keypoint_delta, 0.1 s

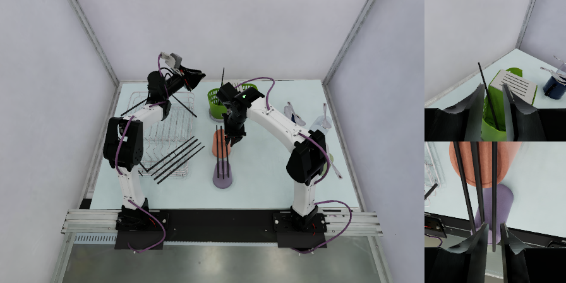R 46 791 457, -21 97 10, 98 20 5, 14. L -65 676 718, 77 -18 62, 59 -17 -79, 22. Camera 960, -2 86 50, 100 2 0

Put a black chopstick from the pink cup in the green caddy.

R501495502498499494489498493 L492479494502493497496494504
